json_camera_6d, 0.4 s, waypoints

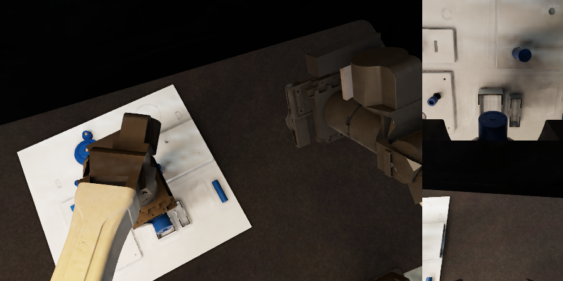R 167 -42 597, -30 -38 87, 91 -38 15, 73. L -99 142 660, -4 26 96, 88 -44 16, 30. Camera 756, 1 -37 -93
{"right": {"position": [0.167, -0.042, 0.597], "rotation": [-0.268, -0.843, -0.466, 0.914, -0.376, 0.154], "gripper": 0.073}, "left": {"position": [-0.099, 0.142, 0.660], "rotation": [-0.466, -0.858, 0.216, 0.884, -0.440, 0.155], "gripper": 0.030}}

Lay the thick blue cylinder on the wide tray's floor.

{"right": {"position": [0.167, -0.042, 0.597], "rotation": [-0.268, -0.843, -0.465, 0.914, -0.376, 0.153], "gripper": 0.073}, "left": {"position": [-0.101, 0.143, 0.662], "rotation": [-0.460, -0.853, 0.248, 0.888, -0.433, 0.156], "gripper": 0.000}}
